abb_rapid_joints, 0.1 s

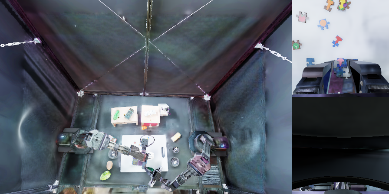R joints 47 40 16 -85 69 143, -189 -23 20, 53 78 -34, -83 56 -1, 0. L joints -15 33 -7 9 66 -105, -98 2 27, 15 -1 -99, -9 -100 0, 23. Camera -205 19 1252, 44 -2 -90, 2 -100 4
T_ROB_R: MoveAbsJ [47.2,39.8,15.7,-85.5,69.2,143.0], vmax, fine, tool0;
T_ROB_R: g_MoveTo 0.0;
T_ROB_L: MoveAbsJ [-14.6,33.4,-7.2,9.3,65.5,-104.8], vmax, fine, tool0;
T_ROB_L: g_MoveTo 22.6;

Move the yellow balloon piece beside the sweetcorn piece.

T_ROB_R: MoveAbsJ [47.2,40.0,15.9,-85.0,68.8,143.0], vmax, fine, tool0;
T_ROB_L: MoveAbsJ [-13.5,31.5,-7.2,9.5,65.1,-104.5], vmax, fine, tool0;
T_ROB_L: g_MoveTo 23.2;
